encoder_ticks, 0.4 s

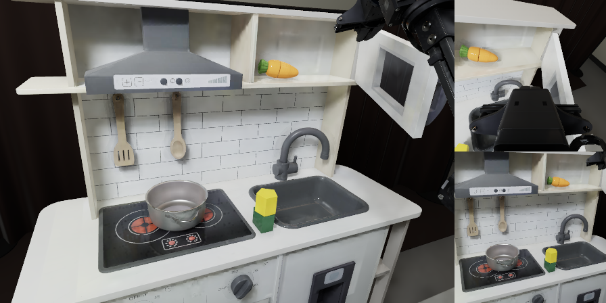R joints -10 -14 -35 -25 80 1, 258 -115 365, 70 -55 -45, -48 -83 27, 0. Camera -102 288 355, 83 -40 -38, -42 -91 4
1929,1887,1647,1765,2959,2055,0

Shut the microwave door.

1729,1920,1524,1787,3075,2198,0
